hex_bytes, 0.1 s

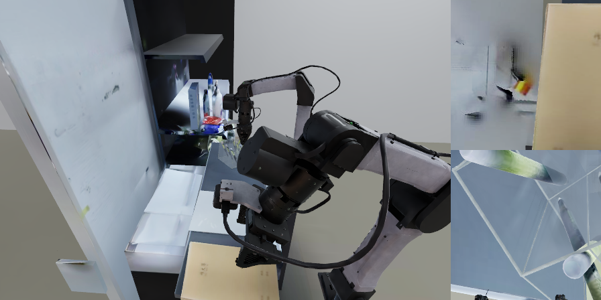R 84 544 1007, -3 99 -16, 1 17 99, 28. L 32 372 305, -49 87 4, 6 -1 100, 94. Camera 680, 0 51 86, 100 0 0

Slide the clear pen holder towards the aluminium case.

7DB81C7EF8537FE8DAB30800800800800800800000
